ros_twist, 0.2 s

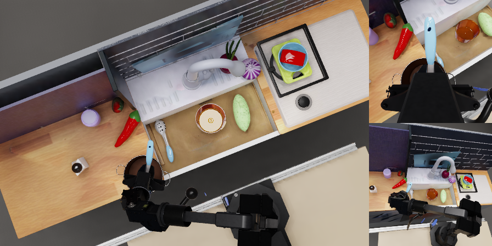R 204 214 119, 45 -28 -85, -52 -86 1, 11. Camera 189 117 1278, 8 -2 -100, -37 -93 -1

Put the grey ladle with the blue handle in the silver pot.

twist: {linear: {x: 0.000, y: -0.011, z: 0.014}, angular: {x: -0.02, y: 0.00, z: 0.00}}
gripper: {position: 0.000}
